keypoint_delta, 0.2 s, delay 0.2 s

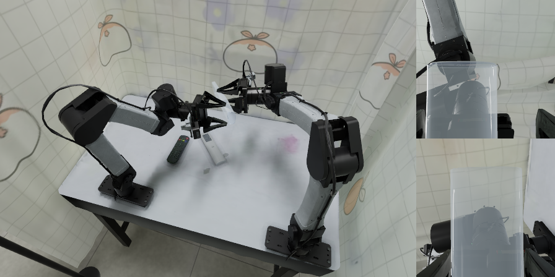R 50 524 626, -97 17 18, 16 98 -7, 51. L 48 530 544, 96 -12 -25, 11 99 -9, 78. Camera 812, 0 77 64, 100 -1 0

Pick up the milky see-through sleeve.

R500500500507540498494460503 L514490501504493509497493503
